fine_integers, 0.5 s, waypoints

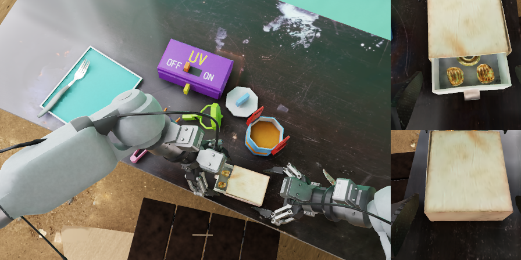R 517 -76 21, 4 71 -70, 100 -5 1, 88. L 523 11 19, -4 -58 -81, -100 6 0, 82. Camera 368 34 863, 28 8 -96, 28 -96 0
51740,-7576,2071,-18090,-17219,-7600,8820,52281,1133,1871,17989,-19111,5760,8168

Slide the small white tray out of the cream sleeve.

51652,-7466,1451,-18046,-17179,-7461,5923,52247,1383,1433,17970,-19120,5753,5266
